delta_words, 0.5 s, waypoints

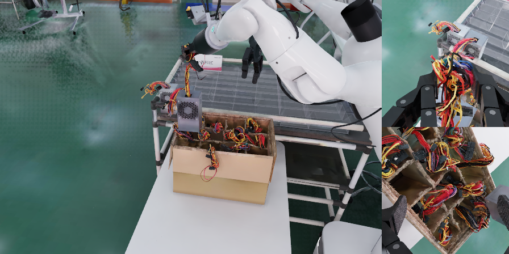R 236 565 1108, -20 82 -53, -58 -54 -61, 95. L -6 397 990, -32 52 79, 92 -1 38, 32. Camera 1028, 0 58 81, 100 0 0

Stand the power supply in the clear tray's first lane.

R left 63 up 59 away 60 tipaway 25 ccw 15 tipleft 16 L right 52 up 12 away 144 tipaway 1 ccw 3 tipleft 1 close 32
